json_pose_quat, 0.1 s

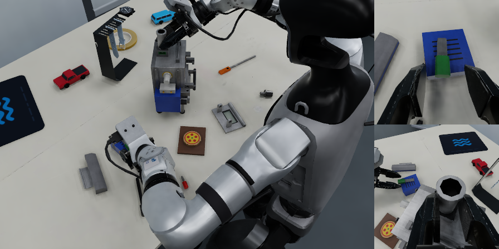R 395 -6 217, 40 77 -49, 89 -46 -1, 22. L 317 195 50, 76 -18 -62, -19 -98 5, 45. Camera -78 437 711, 40 -46 -79, -75 -66 0
{"right": {"position": [0.395, -0.006, 0.217], "rotation": [0.264, -0.739, -0.447, -0.429], "gripper": 0.022}, "left": {"position": [0.317, 0.195, 0.050], "rotation": [0.067, 0.897, -0.075, 0.431], "gripper": 0.045}}

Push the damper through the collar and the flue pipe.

{"right": {"rotation": [0.264, -0.739, -0.447, -0.430], "gripper": 0.000}, "left": {"position": [0.325, 0.196, 0.046], "rotation": [0.062, 0.896, -0.078, 0.432], "gripper": 0.044}}
